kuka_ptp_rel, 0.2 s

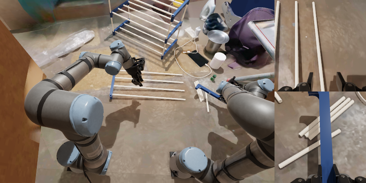R joints -121 -104 -118 -41 111 -84, 434 -603 87, 28 26 -92, 80 -59 8, 20. L joints -100 -101 -104 -69 61 86, 466 -39 182, -15 -47 -87, -99 11 11, 42. Camera -118 -30 1004, 53 2 -85, 5 -100 1

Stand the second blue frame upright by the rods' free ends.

R: PTP_REL {A1 1.34, A2 -2.11, A3 4.17, A4 -6.01, A5 2.15, A6 -14.89}
R: GRIP(0.3)
L: PTP_REL {A1 -2.26, A2 -0.51, A3 -3.38, A4 11.15, A5 -3.54, A6 -16.39}
L: GRIP(42.1)
